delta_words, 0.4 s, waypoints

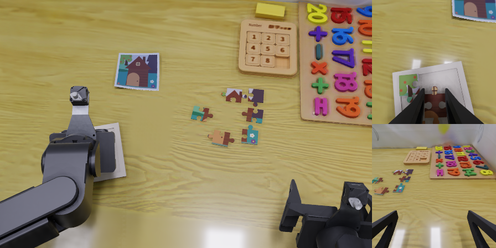R 218 682 262, 6 36 93, 100 3 -8, 99. L -167 740 372, -2 81 59, 100 1 3, 28. Camera 760, 0 87 49, 100 0 0

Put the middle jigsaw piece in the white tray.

R right 0 open 1 L left 2 down 1 near 1 tipaway 0 close 4
